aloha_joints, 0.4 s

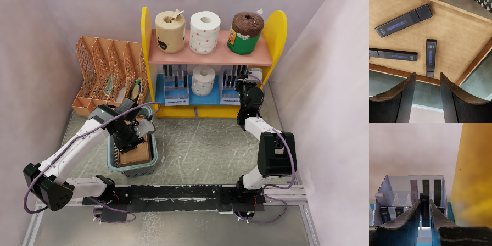R joints 1 90 48 53 3 -1, 486 -306 275, 98 -3 20, -4 -100 0, 13. L joints -35 71 71 -81 3 29, 163 205 183, 12 -13 -98, -89 -45 -5, 35. Camera -178 -8 951, 51 -3 -86, -1 -100 3
[-0.611, 1.239, 1.246, -1.406, 0.046, 0.508, 0.39, 0.019, 1.575, 0.835, 0.928, 0.050, -0.014, 0.14]

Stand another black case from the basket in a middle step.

[-0.609, 1.286, 1.205, -1.404, 0.048, 0.501, 0.39, 0.016, 1.580, 0.836, 0.922, 0.042, -0.013, 0.00]
